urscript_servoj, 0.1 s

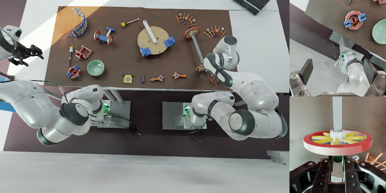R joints 7 -45 -16 -168 -17 124 -9, 294 -452 105, 1 -4 -100, 25 -97 4, 18. L joints 19 -50 19 -129 13 82 7, 168 651 367, 1 -1 -100, 51 -86 1, 88. Camera -219 11 1142, 25 1 -97, 3 -100 0
servoj([0.1145, -0.7928, -0.2842, -2.9349, -0.2949, 2.1681, -0.1569]) # right
rq_move(202) # right
servoj([0.3260, -0.8718, 0.3343, -2.2538, 0.2249, 1.4390, 0.1222]) # left
rq_move(1) # left

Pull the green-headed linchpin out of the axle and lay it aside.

servoj([0.1244, -0.8453, -0.2678, -2.8920, -0.2738, 2.0720, -0.1527]) # right
rq_move(255) # right
